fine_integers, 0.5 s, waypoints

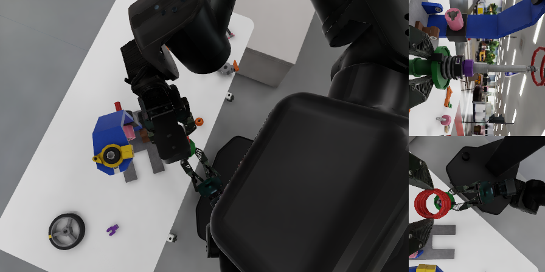R 264 -55 363, -16 19 -97, 74 67 1, 45. L 254 -56 112, 82 -57 1, -57 -82 2, 26. Camera 161 16 958, 7 -16 -98, -93 -38 0
26442,-5517,36251,-11872,-26631,-1625,4456,25366,-5608,11197,18581,-5617,18736,2561

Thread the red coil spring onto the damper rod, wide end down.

26230,-5651,30041,-11935,-26545,-1546,0,25367,-5604,11188,18564,-5614,18734,0
